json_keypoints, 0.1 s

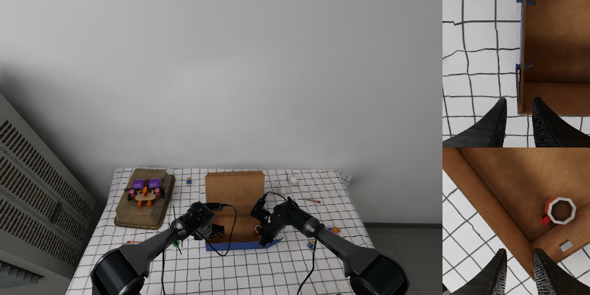R 237 -114 123, 3 16 -99, 83 -55 -7, 22. L 232 112 122, 8 1 -100, 8 -100 0, 21. Camera -67 48 936, 69 1 -73, 1 -100 0
{"right": {"points": [233.4, -134.0, 241.2, 219.1, -102.6, 124.4, 254.3, -125.8, 121.5]}, "left": {"points": [222.6, 111.0, 241.4, 233.5, 91.1, 121.7, 230.4, 132.3, 121.7]}}

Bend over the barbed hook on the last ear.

{"right": {"points": [229.2, -142.8, 241.1, 215.9, -113.9, 123.6, 245.3, -143.6, 120.4]}, "left": {"points": [222.6, 110.9, 241.4, 233.5, 90.6, 121.7, 230.4, 132.6, 121.7]}}
